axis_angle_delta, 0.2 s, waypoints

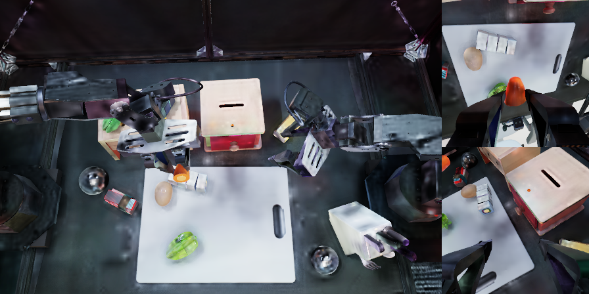R 84 -146 156, 21 66 -72, 87 -47 -17, 63. L 33 61 190, -17 -29 -94, -1 -95 30, 24. Camera -190 -24 833, 38 0 -93, -3 -100 -1

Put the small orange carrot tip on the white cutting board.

right position: 0.0 0.0 0.0
left position: -3.9 -2.3 -6.4; rotation: 0.87 0.44 0.21 6.9; gripper: 1.9
